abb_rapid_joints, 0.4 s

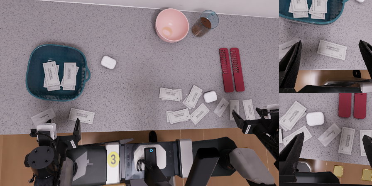R joints -3 44 -26 20 5 -8, 176 -324 185, 69 2 -73, 11 -99 7, 87. L joints 2 31 -13 11 -7 -7, 152 315 158, 79 -10 -60, 2 -98 18, 87. Camera 152 197 857, 14 -18 -97, -2 -98 18
T_ROB_R: MoveAbsJ [-3.4,44.4,-26.2,19.8,4.8,-7.8], vmax, fine, tool0;
T_ROB_R: g_MoveTo 86.5;
T_ROB_L: MoveAbsJ [1.6,31.1,-12.7,11.2,-6.8,-7.3], vmax, fine, tool0;
T_ROB_L: g_MoveTo 87.1;

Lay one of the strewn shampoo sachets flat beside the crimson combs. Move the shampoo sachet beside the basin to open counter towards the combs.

T_ROB_R: MoveAbsJ [-13.2,59.6,-32.0,22.6,5.0,-17.5], vmax, fine, tool0;
T_ROB_R: g_MoveTo 79.4;
T_ROB_L: MoveAbsJ [-7.0,42.6,-17.6,14.6,-1.4,-25.8], vmax, fine, tool0;
T_ROB_L: g_MoveTo 80.0;
